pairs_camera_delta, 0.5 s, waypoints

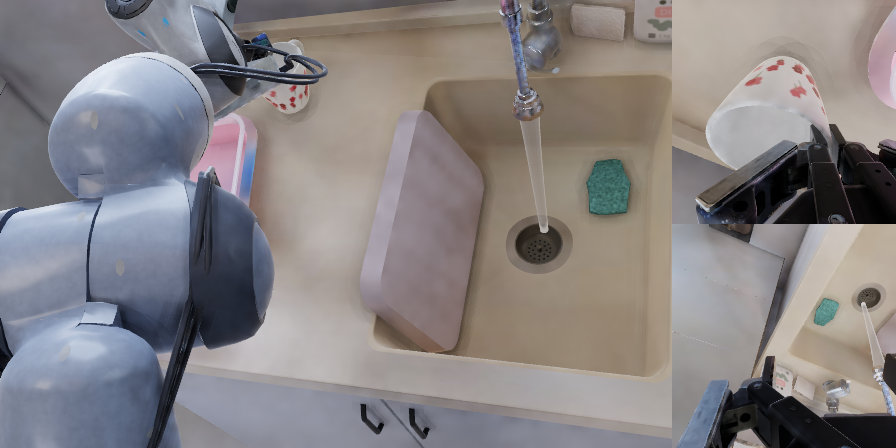R 347 -121 570, 32 21 92, -90 38 23, 82. L -127 -220 1123, 28 10 96, -86 48 20, 9. Camera 856, -31 -49 -81

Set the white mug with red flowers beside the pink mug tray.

R: position x=-70 y=+17 z=+50 rotation rx=-7.7 ry=+6.8 rz=+0.3 grip=+1 | L: position x=+5 y=-2 z=+23 rotation rx=+1.8 ry=+0.2 rz=-0.8 grip=-8
